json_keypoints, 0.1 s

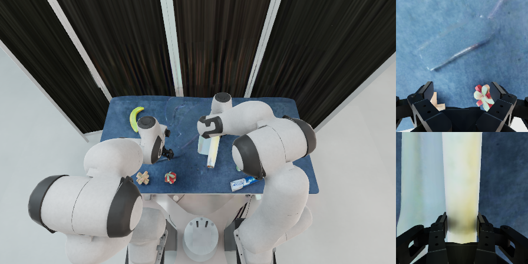R 496 -86 76, -2 2 -100, -19 -98 -1, 38. L 345 205 123, 0 0 -100, -25 -97 0, 85. Camera -83 8 1139, 49 1 -87, 1 -100 0
{"right": {"points": [498.1, -88.5, 196.1, 501.4, -57.7, 76.6, 490.1, -115.0, 75.8]}, "left": {"points": [345.1, 205.8, 243.1, 331.5, 154.6, 123.3, 357.9, 256.1, 122.8]}}

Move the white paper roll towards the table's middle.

{"right": {"points": [479.9, -46.3, 193.0, 481.6, -36.4, 73.0, 477.4, -56.0, 73.0]}, "left": {"points": [345.1, 205.6, 243.1, 331.5, 154.3, 123.3, 357.8, 255.9, 122.9]}}
